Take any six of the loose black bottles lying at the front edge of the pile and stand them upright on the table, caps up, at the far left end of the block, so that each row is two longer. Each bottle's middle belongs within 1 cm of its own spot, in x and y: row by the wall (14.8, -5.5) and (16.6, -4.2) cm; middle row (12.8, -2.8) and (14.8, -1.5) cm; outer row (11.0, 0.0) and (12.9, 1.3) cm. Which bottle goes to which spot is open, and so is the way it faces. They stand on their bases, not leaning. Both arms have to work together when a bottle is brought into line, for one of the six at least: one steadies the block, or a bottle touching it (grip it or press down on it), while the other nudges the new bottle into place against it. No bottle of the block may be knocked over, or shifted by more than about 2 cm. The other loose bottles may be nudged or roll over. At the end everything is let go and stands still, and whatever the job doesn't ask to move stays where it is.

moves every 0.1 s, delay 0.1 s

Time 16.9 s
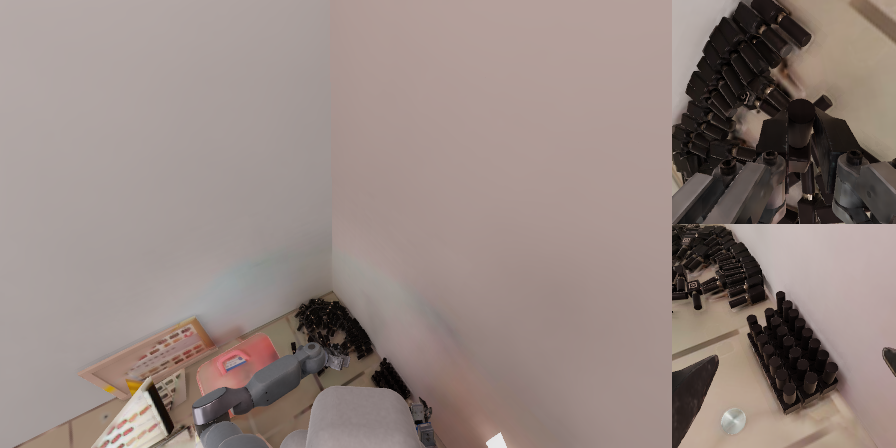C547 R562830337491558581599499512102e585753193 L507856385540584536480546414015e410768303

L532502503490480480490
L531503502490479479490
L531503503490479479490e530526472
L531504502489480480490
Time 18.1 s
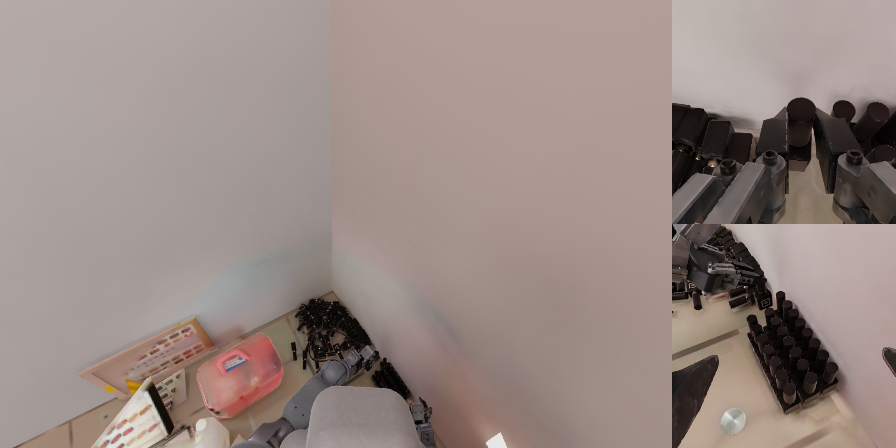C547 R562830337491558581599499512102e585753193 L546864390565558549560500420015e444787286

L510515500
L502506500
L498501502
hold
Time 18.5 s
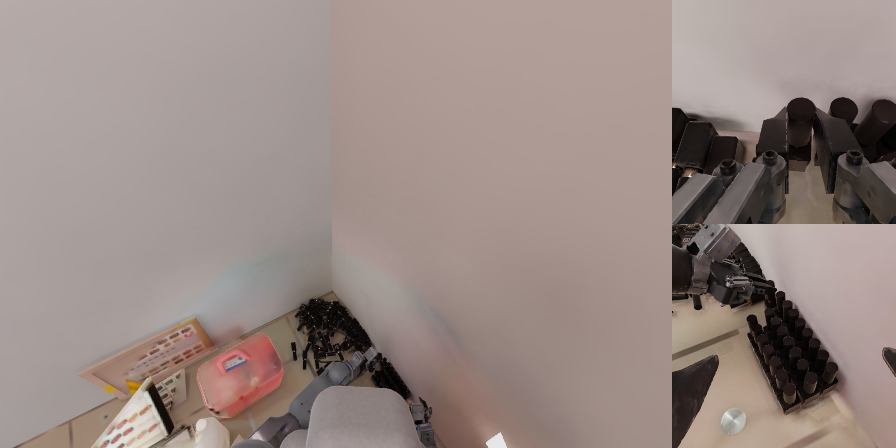C547 R562830337491558581599499512102e585753193 L549867390565558549560500420015e447787289

hold
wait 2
L503502500
L507504499
L506504498
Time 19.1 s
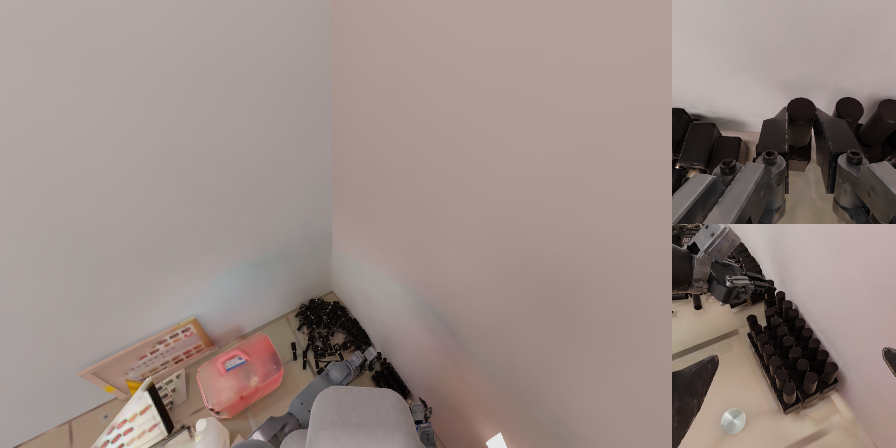C547 R562830337491558581599499512102e585753193 L549868390565559549560500420015e447786290

L503504498e497497508
L500504500e494496510
L500504499
L501502499501500500514
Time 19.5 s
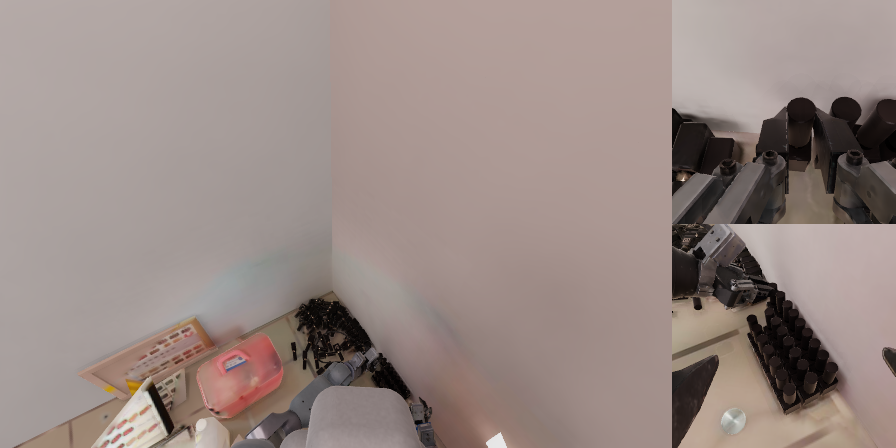C547 R562830337491558581599499512102e585753193 L550869390565558549560500420015e447786291

L501501499500500500507
L501501498
L501501498
L501501499
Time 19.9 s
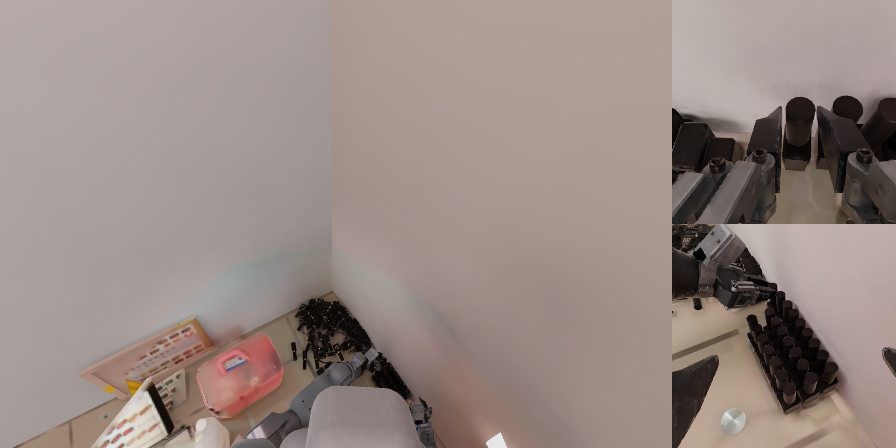C547 R562830337491558581599499512102e585753193 L550870390565558549560500420022e446786291

L501500499
L496493496
L491486493
L483486492503504504500
L478487492505508508500e464492507
L471490494508514515500e458485519
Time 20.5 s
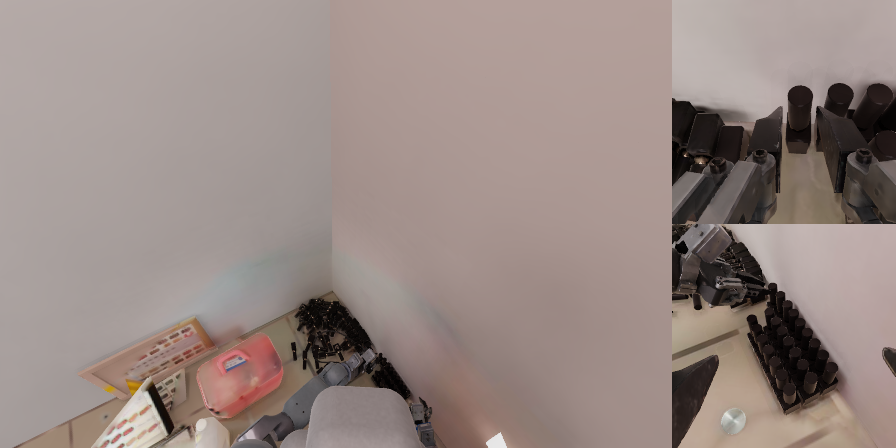C547 R562830337491558581599499512102e585753193 L543866386564561547556506417022e437784292

L466491495511520520500
L465490497512522521500
L463492497512521521500
L464493496512521521500
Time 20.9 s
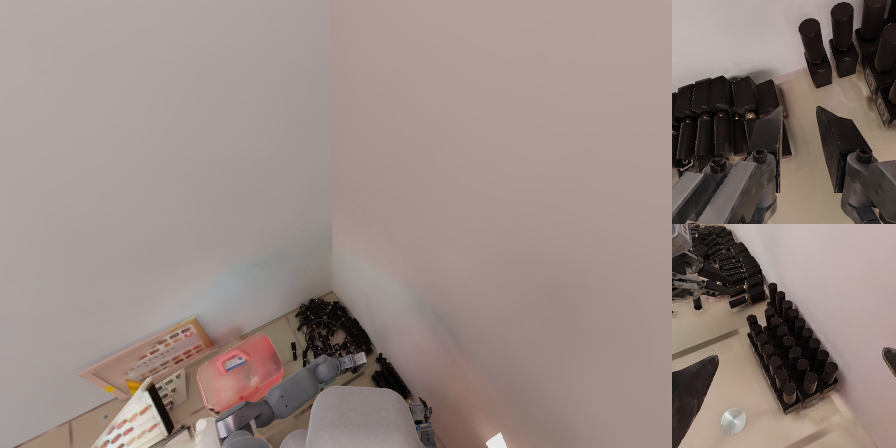C547 R562830337491558581599499512102e585753193 L529864385556572540528530409022e423777299

L463494495511521522500
L464496495511521522505
L464497495511521521505
L463500494511521522505
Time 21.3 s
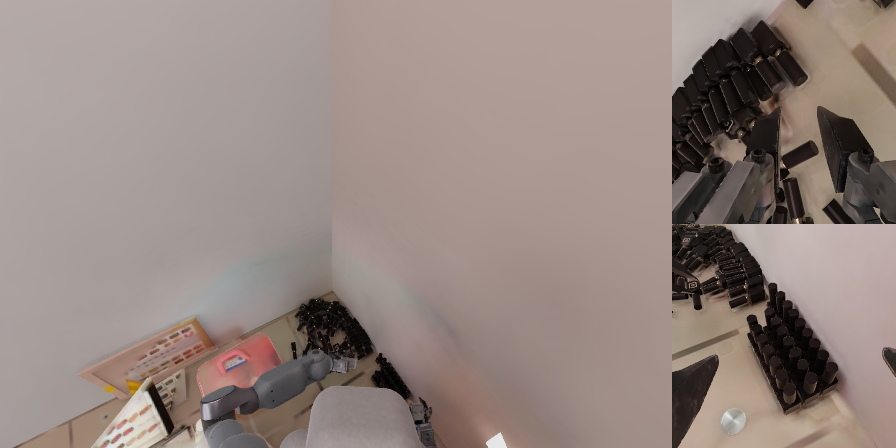C547 R562830337491558581599499512102e585753193 L513863383543582537487547413024e412767307

L462501494511521522500e484480511
L465503493511521521500e487483508
L464505493511520521500
L464507492510520522500
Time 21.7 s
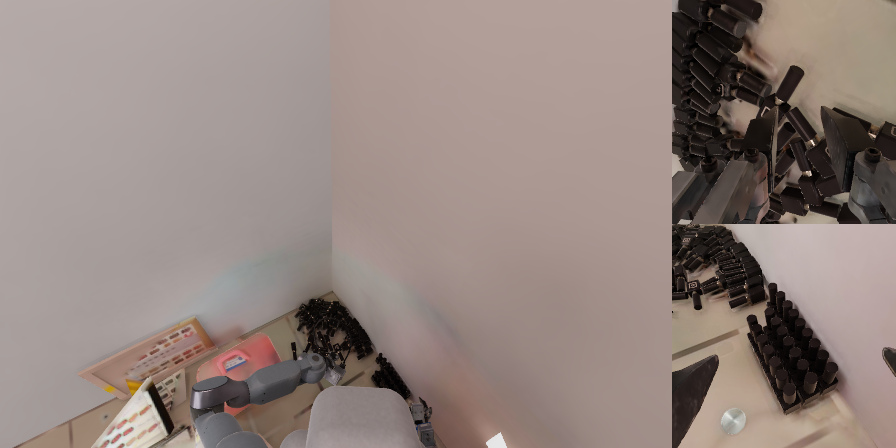C547 R562830337491558581599499512102e585753193 L496864381526587541446549431028e405758312

L463509492510521522500
L463510493511521522500
L461512491510520522500e494493501
L463513490510520522500e495496499
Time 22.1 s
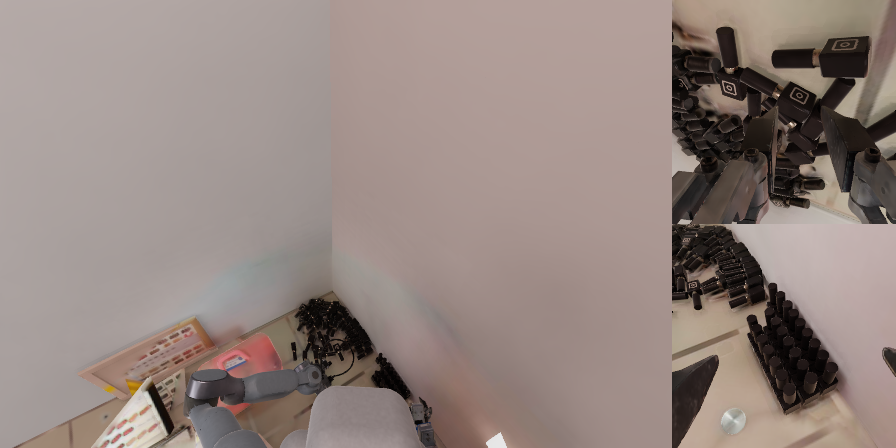C547 R562830337491558581599499512102e585753193 L481867379511586550415534460028e402752315

L462514490510520522500
L463515490509520522500
L463514494510520523500
L476517500506512514500
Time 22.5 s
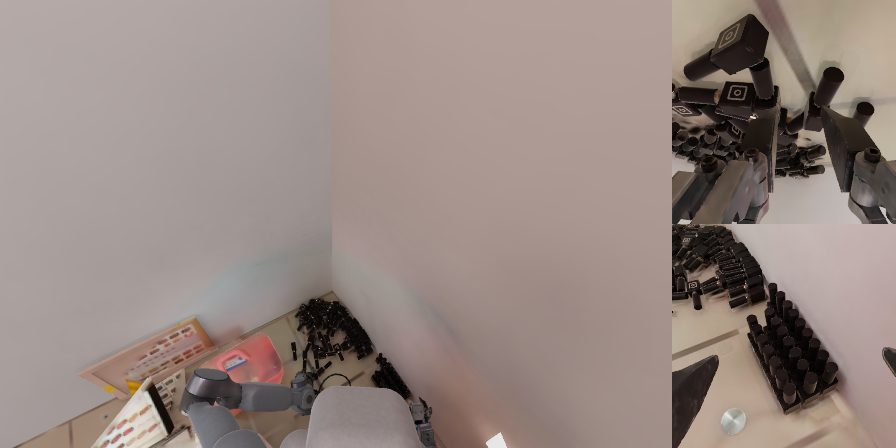C547 R562830337491558581599499512102e585753193 L466871376500579561401507491028e402751316

L489520503501504504500e505510496
L495511506e502508495
L496504501
hold
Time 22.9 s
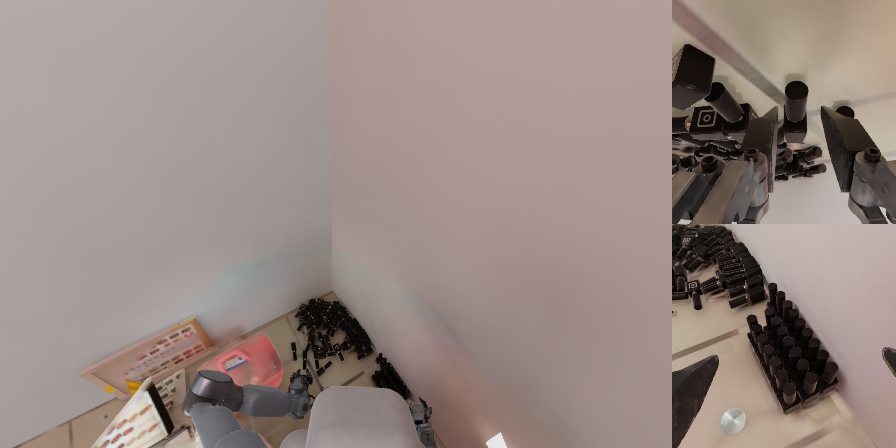C547 R562830337491558581599499512102e585753193 L461877377498577564400499498028e403753316

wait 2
L501506504
L501512509
L499513510
L497511509
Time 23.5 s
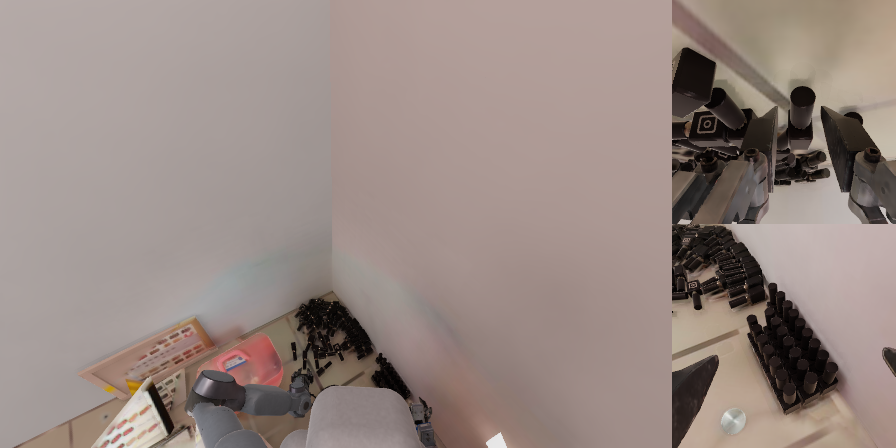C547 R562830337491558581599499512102e585753193 L462880379499577564400500499028e405754316

L498510508
L499510508
L499506505500499501484
L498502502500499501484
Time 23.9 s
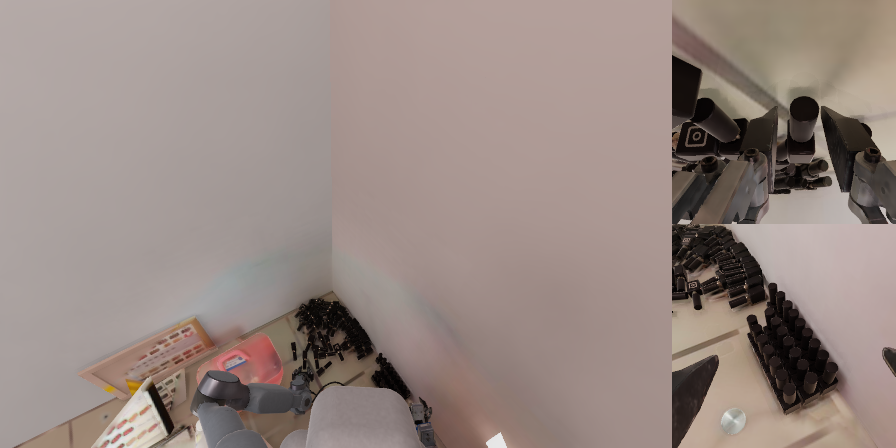C547 R562830337491558581599499512102e585753193 L462883382498577564400499498023e408756316

L499501500500500500489
hold
hold
hold
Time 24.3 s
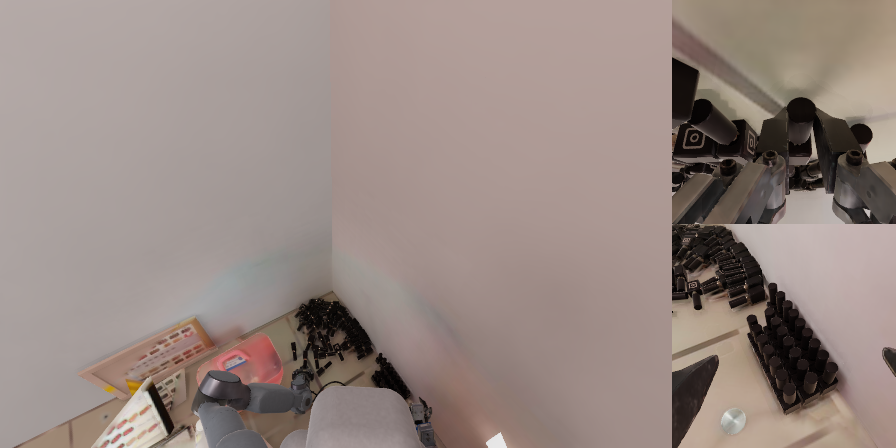C547 R562830337491558581599499512102e585753193 L462883383498577564400499498015e408756317

L499500500500499500490
hold
hold
hold
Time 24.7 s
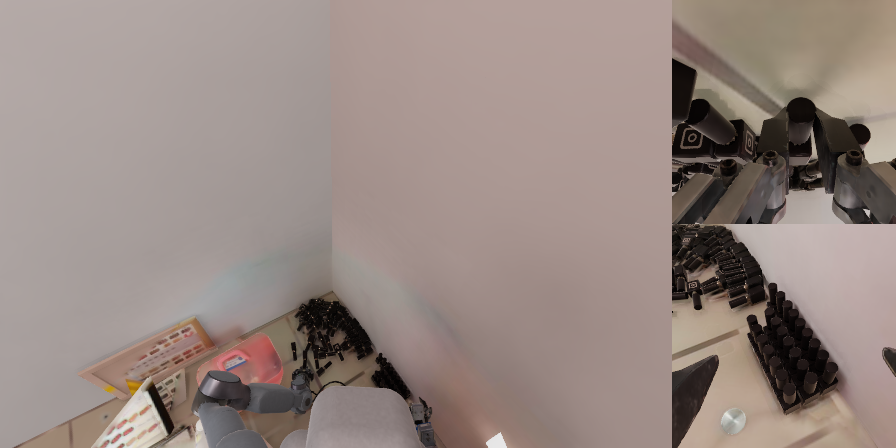C547 R562830337491558581599499512102e585753193 L462884383498577564400499498015e408756317

hold
L503486500
L506472500
L517465502497495493490
L525467501493488486490
L530468503491483482490
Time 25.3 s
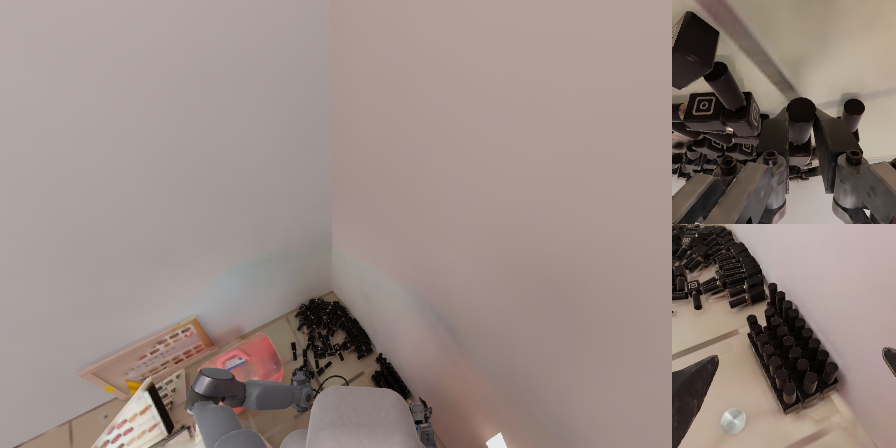C547 R562830337491558581599499512102e585753193 L465874381498581559401507487015e403752316

L532468504491481479490
L533469504491481478490e491502489
L532472503491480479490e493505488
L534477501490480479490
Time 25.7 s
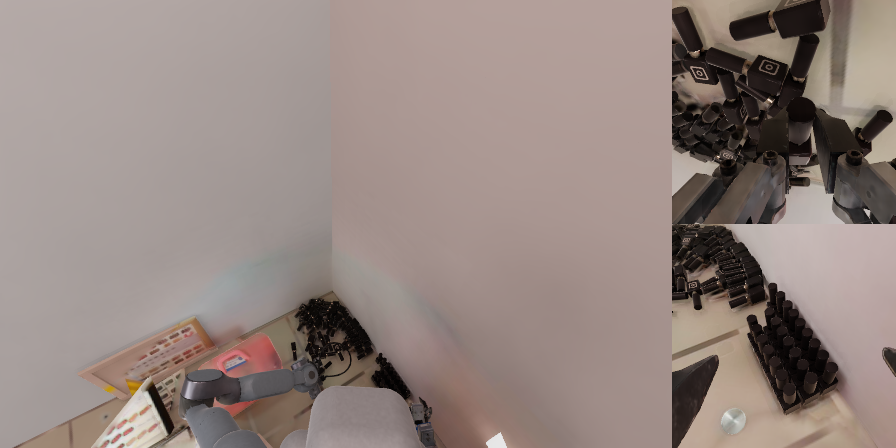C547 R562830337491558581599499512102e585753193 L477863381508588546415531456015e400751314

L535480502490480479490
L535485502490480479490
L537489501490480479490
L536494501490479480490
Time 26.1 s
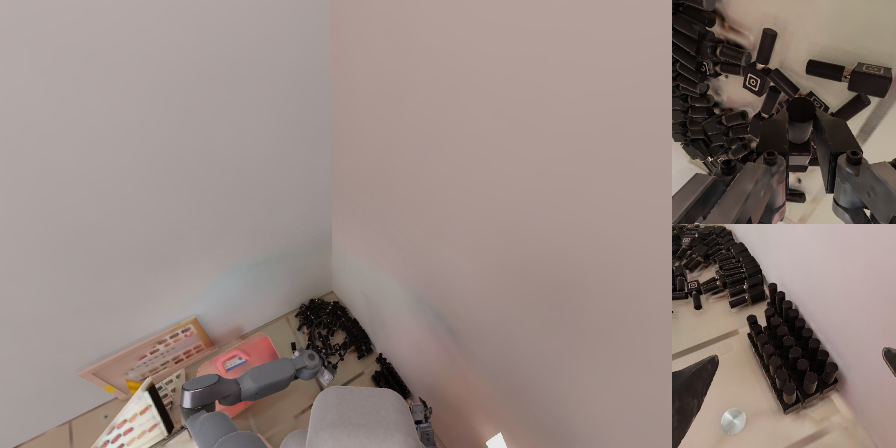C547 R562830337491558581599499512102e585753193 L491858380524590537445543429015e402756310

L537497501490479480490
L537499500489479479490
L536500500489479480490e518529477
L535500501489479480490e521530475
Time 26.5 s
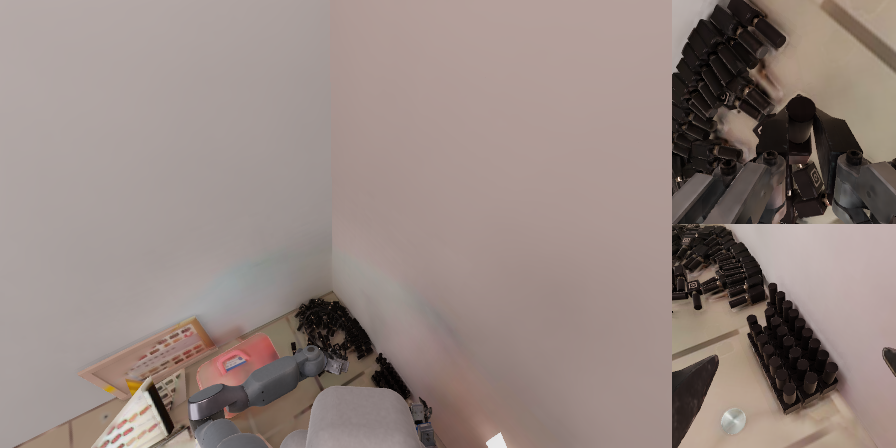C547 R562830337491558581599499512102e585753193 L507857380540586532483542411015e408766304

L537500499489479479490
L534501500489479480490
L535501499489479480490
L535501499489479480490
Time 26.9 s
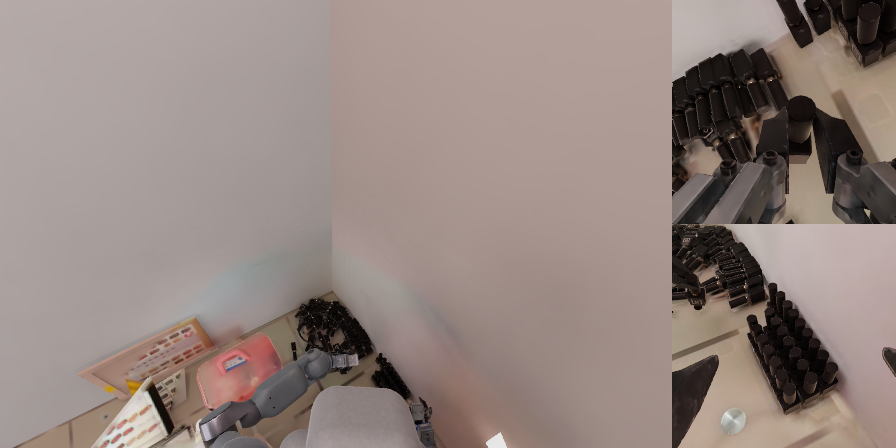C547 R562830337491558581599499512102e585753193 L523857379555576534522526406015e418777293

L535501498489479480490
L532505499490482482490
L529508500491484484490
L522515503495491492490
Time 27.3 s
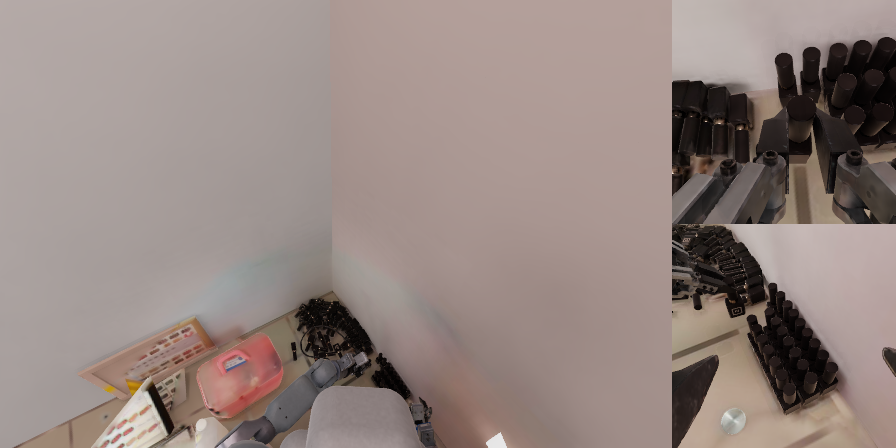C547 R562830337491558581599499512102e585753193 L536858378564566539548505413015e429784285

L519519502499497498490
L517521505
L518521504
L510513503e509498513
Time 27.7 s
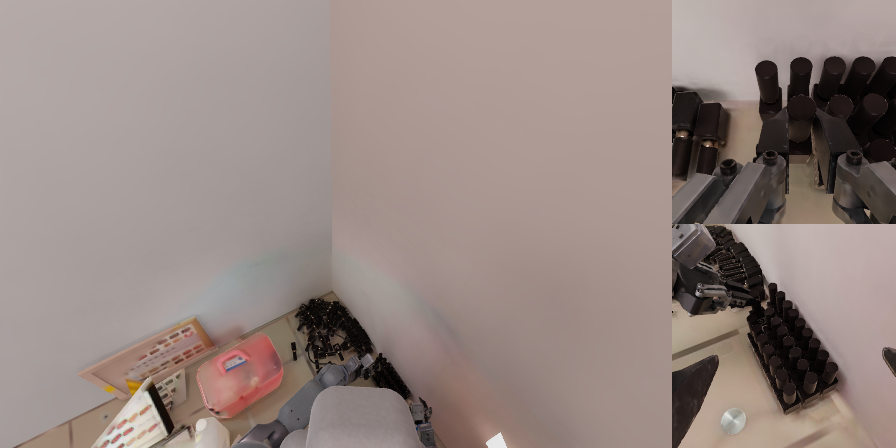C547 R562830337491558581599499512102e585753193 L544866379565564541553500415015e438787284

L502504503e500498509
L499499504
L501497503
L501497502
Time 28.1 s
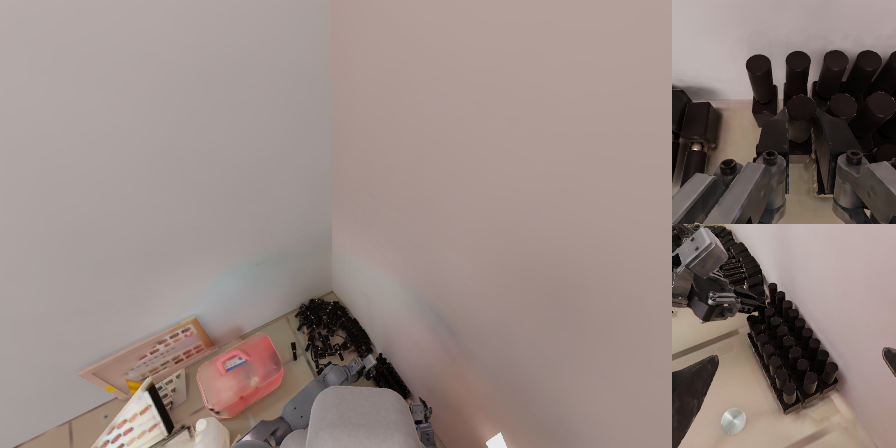C547 R562830337491558581599499512102e585753193 L546868379565564541553500415015e440786286

L501497502
L501498502
L501498501
L500499501
hold
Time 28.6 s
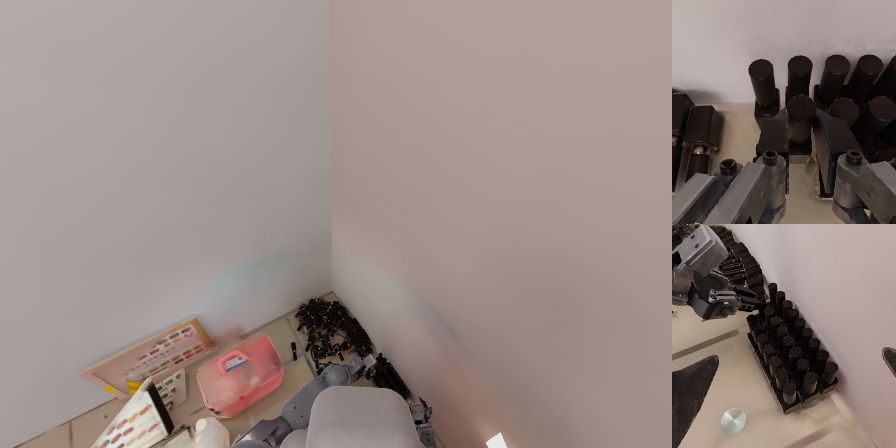C547 R562830337491558581599499512102e585753193 L546868380565564541553501415015e440786287

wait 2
L502503499499500501490
L505505498499500502490
L505505498
L502505499e499497508
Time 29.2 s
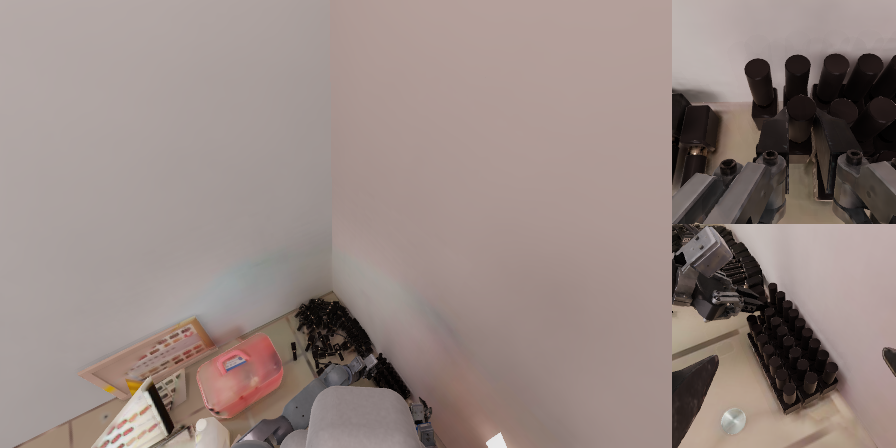C547 R562830337491558581599499512102e585753193 L547869379564565540553501415015e441786288

L499505501e496497510
L499504500
L500503499500501500514
L500502499499500500507
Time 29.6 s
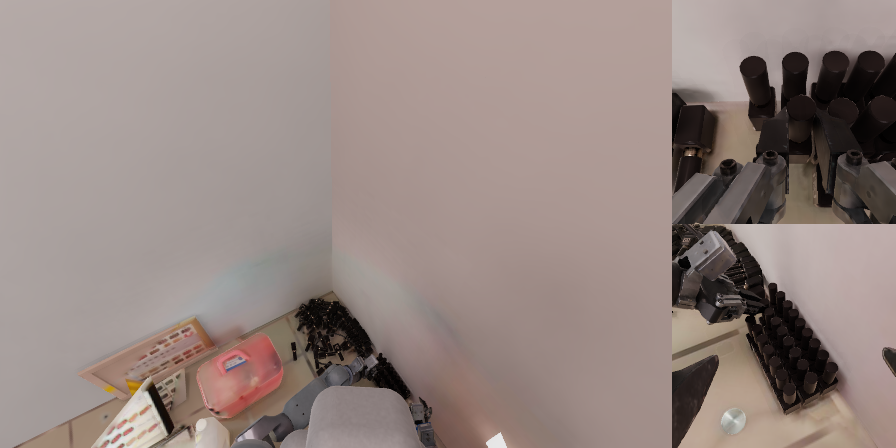C547 R562830337491558581599499512102e585753193 L547870379564565540553501415016e440786289

hold
hold
hold
hold
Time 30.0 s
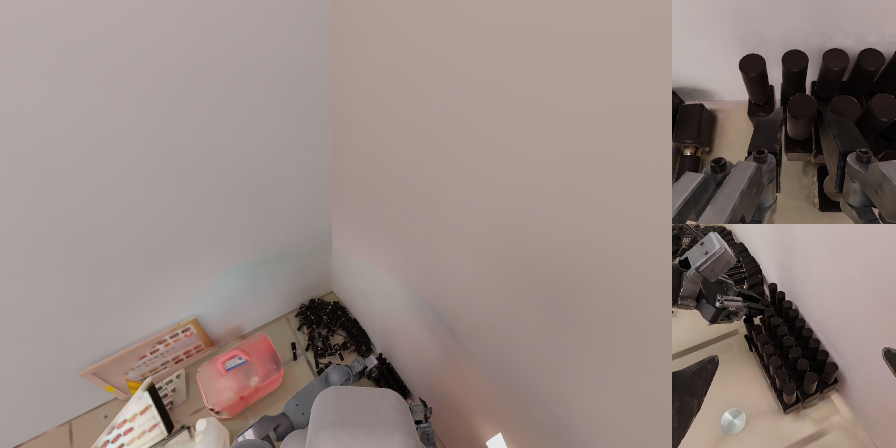C547 R562830337491558581599499512102e585753193 L547870379564566540553500415022e439785289

L496493497
L491487495
L488485496502503503500
L487486497503506506500
L486488501504513513500e479485528
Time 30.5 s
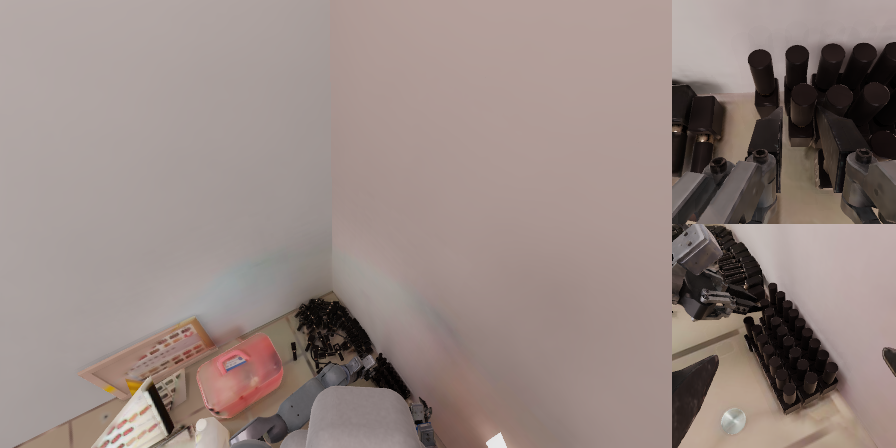C547 R562830337491558581599499512102e585753193 L542866377562568539550504413022e434783292

L484490505506519519500e481479542
L484489510508521521500
L484492507508521521500
L483494506508521521505
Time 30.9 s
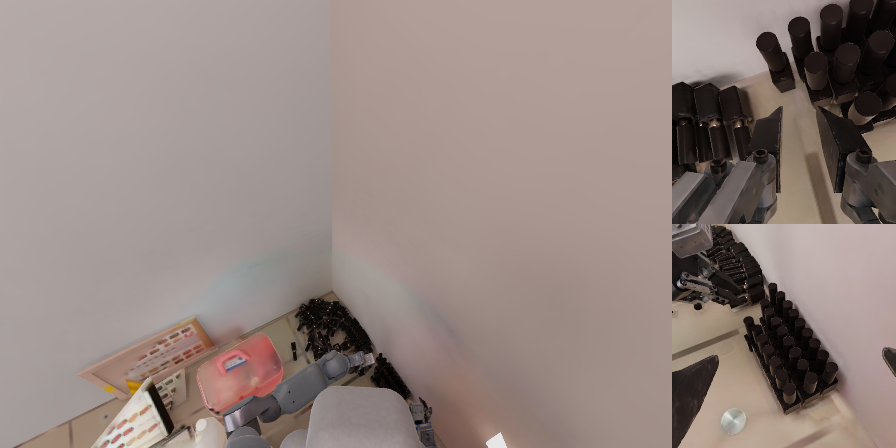C547 R562830337491558581599499512102e585753193 L535863379549582529520522404022e429775306

L481496507507520522505
L482497507507520522505
L483499507507521522500
L482503506507521522500
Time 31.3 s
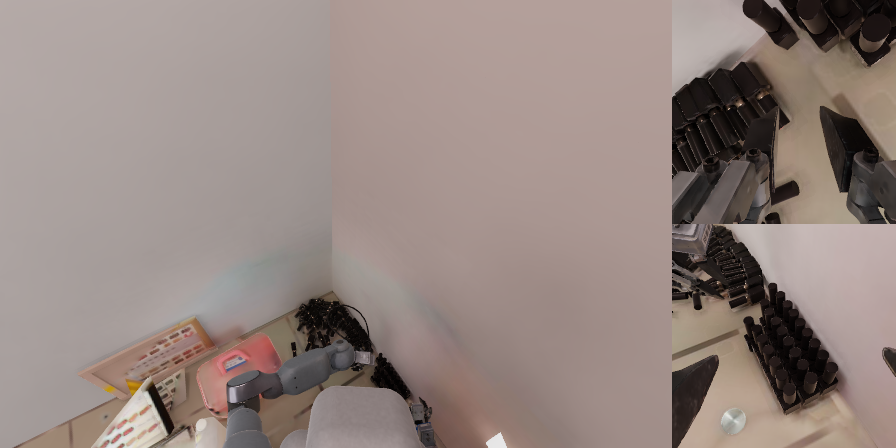C547 R562830337491558581599499512102e585753193 L528863381531592525487531406027e429766319

L481504507507520522500
L480507506507520522500
L481508506507520522500e522486517
L480511505507521522500e524491512
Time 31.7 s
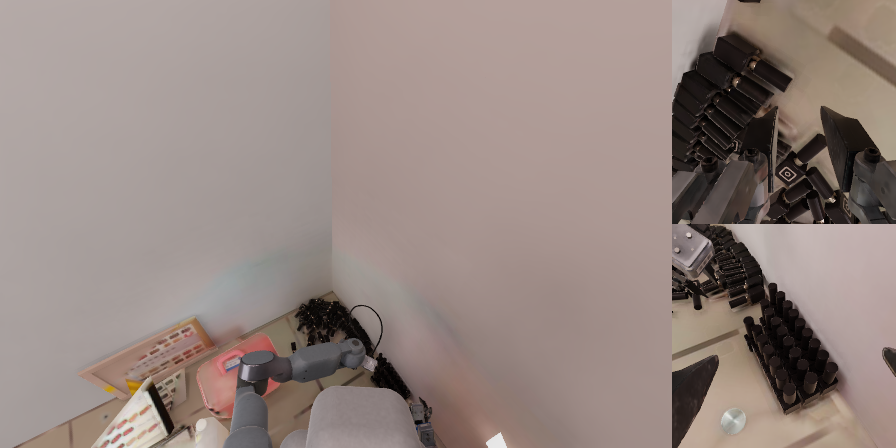C547 R562830337491558581599499512102e585753193 L519865384506595529446528421027e438756332

L482513503507520522500
L481513504507520522500
L482512505507520522500
L481512507507519522500e525504498
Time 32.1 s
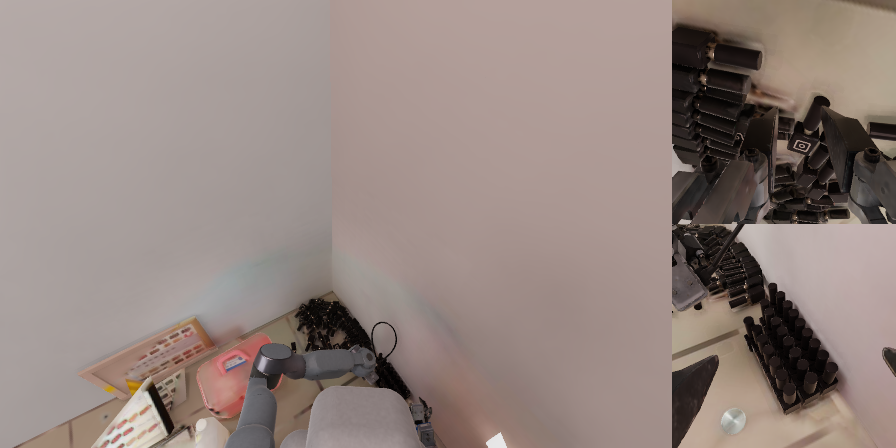C547 R562830337491558581599499512102e585753193 L513870385487591540419513443027e448754335

L482513506506519522500e523510493
L486518502502510513500
L490520504501503504500
L492511506
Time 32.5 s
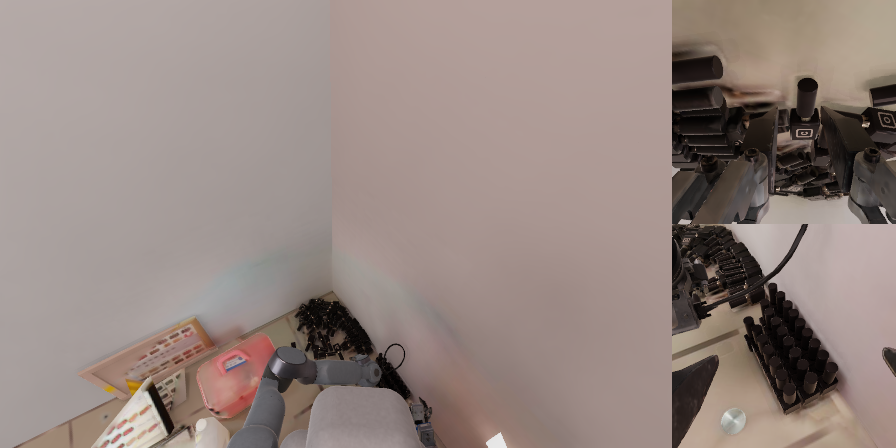C547 R562830337491558581599499512102e585753193 L508875387478585548409500458027e455756334

L495505501e498506495
Le498505496
L499502498
L498501500
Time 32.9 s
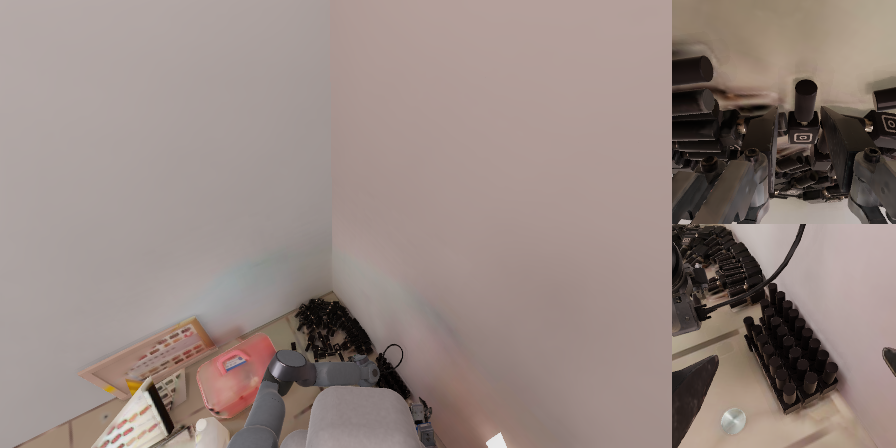C547 R562830337491558581599499512102e585753193 L508876388477585548409499458027e455758332

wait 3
L495507504
L492514507
L492516508
L495514507499499500500
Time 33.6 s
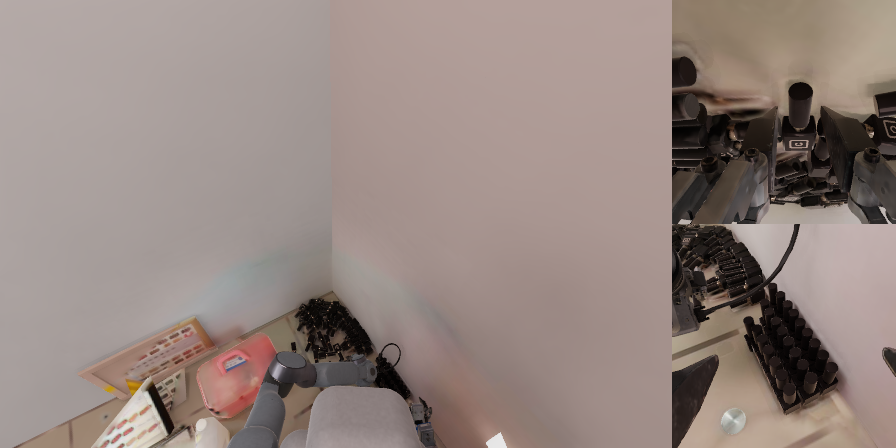C547 R562830337491558581599499512102e585753193 L505881390477585548409499458027e456760331

L496513506e504512489
L496512507e504513488
L498509501499498499484
L500503500500499500484
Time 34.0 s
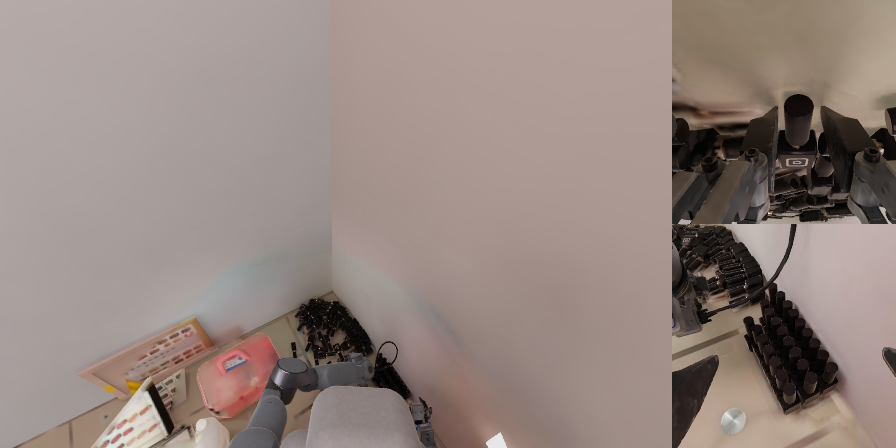C547 R562830337491558581599499512102e585753193 L503885392477585547410499457023e458763328

L502500500500500500489
hold
hold
hold
L501500499500500500490
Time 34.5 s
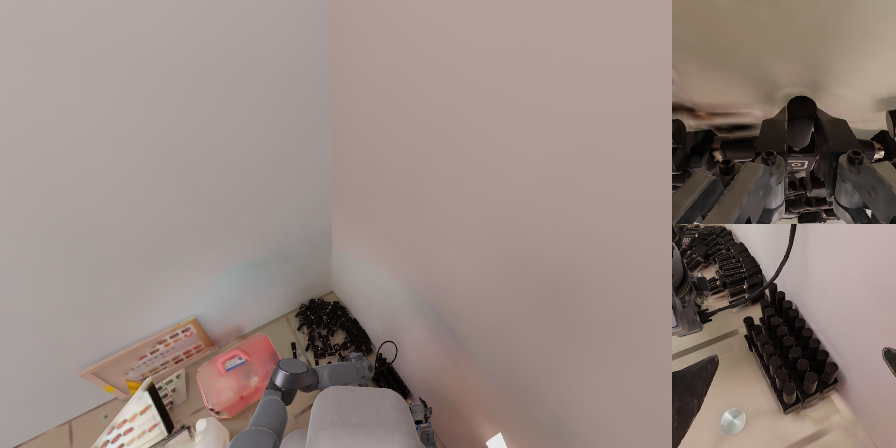C547 R562830337491558581599499512102e585753193 L503885393476585547410498457016e458764327

hold
hold
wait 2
L502486500
L503472501
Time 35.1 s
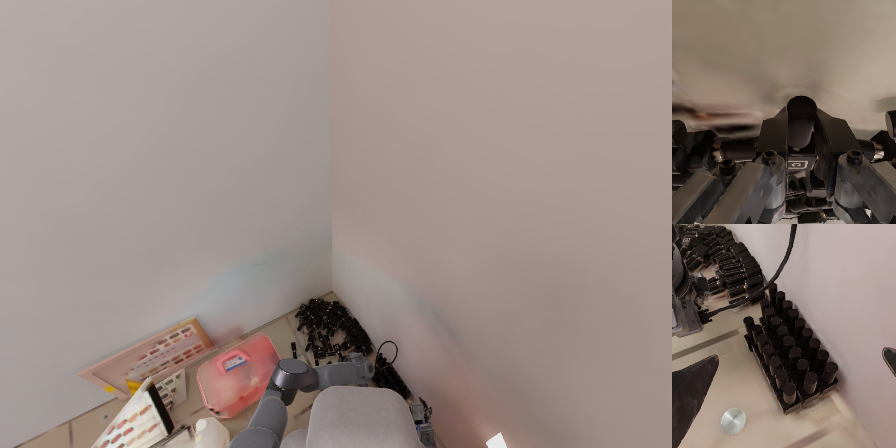C547 R562830337491558581599499512102e585753193 L503884392476585546410498457016e457763328

L504464505
L504464505
L508471502498493490490
L510476501495486480490e464500497
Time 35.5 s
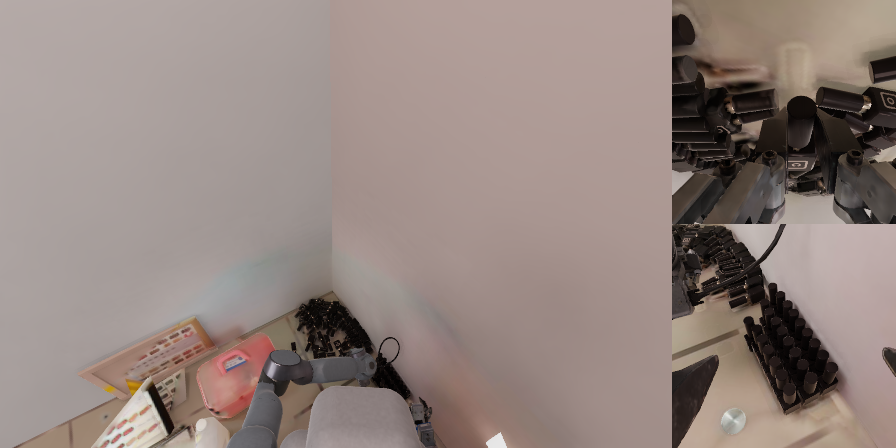C547 R562830337491558581599499512102e585753193 L505872392477586545411500455016e450758332

L508479502494482477490e460506491
L510482498493481476490
L513483498493482476490
L511483499494481477490
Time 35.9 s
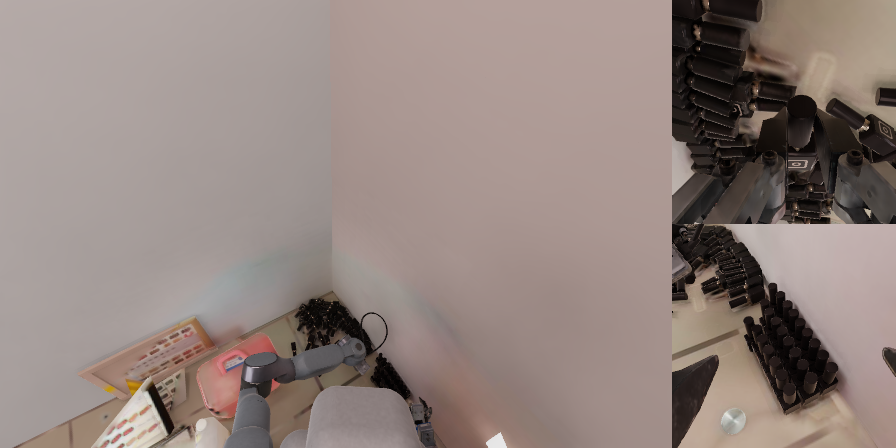C547 R562830337491558581599499512102e585753193 L509865391497594534428521434016e437760329

L510485499494481477490
L512487497493482476490
L511489498493481477490
L512490498493481477490e487523466
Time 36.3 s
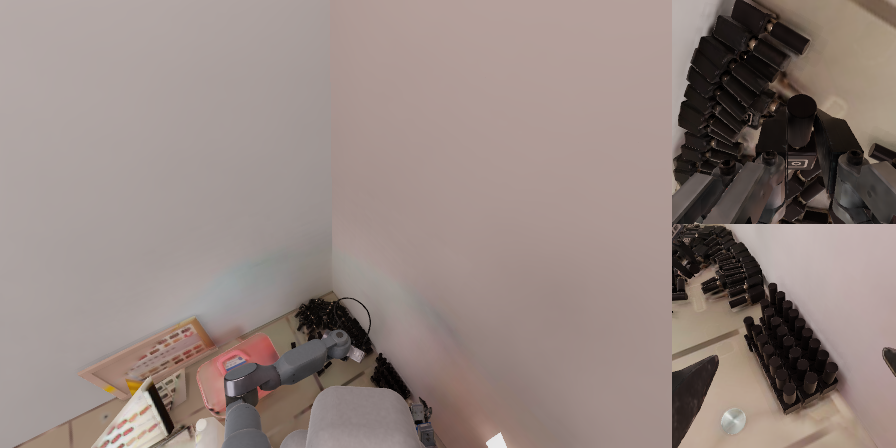C547 R562830337491558581599499512102e585753193 L514860390522594527459534416016e427765320

L513493496493481477490e492525463
L513496495493480477490
L513498495493481477490
L515500495493482477490
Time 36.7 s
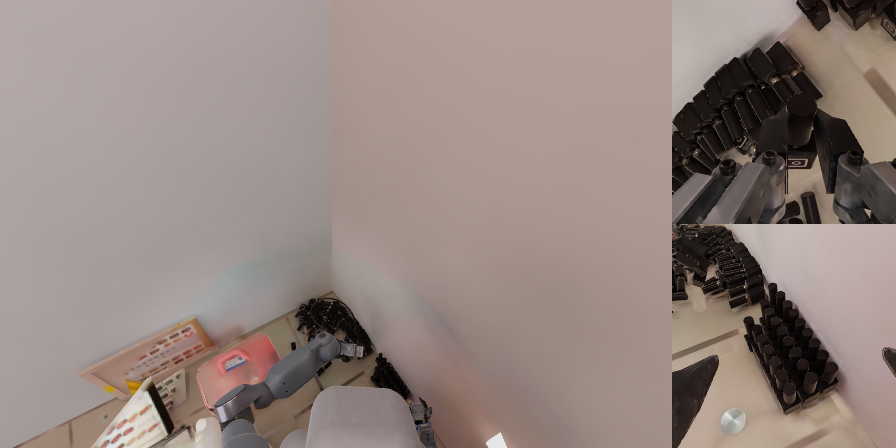C547 R562830337491558581599499512102e585753193 L522857388548583528500532405016e424775304

L514501495493481477490
L515502494492481477490
L513504494492481477490
L513504495492481478490
